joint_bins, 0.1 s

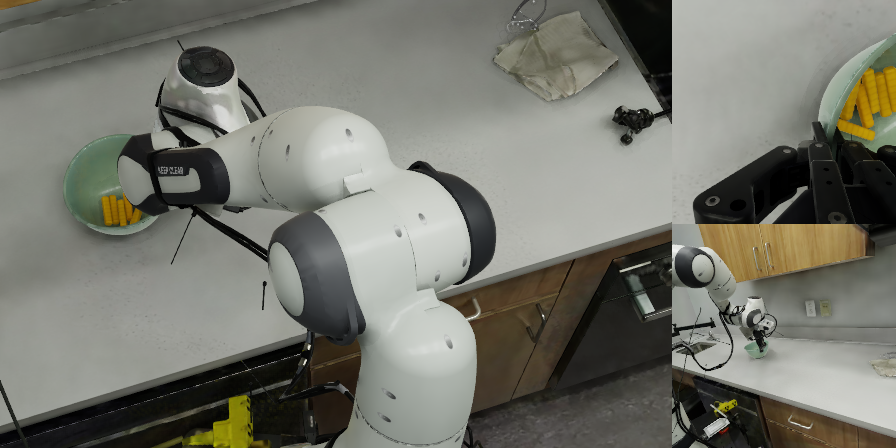R joints -9 21 42 -124 0 149 35, 496 351 262, 3 28 -96, 9 95 28, 6. Camera -255 37 1564, 48 4 -87, 8 -100 0

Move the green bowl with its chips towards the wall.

128 128 128 128 128 128 128 14
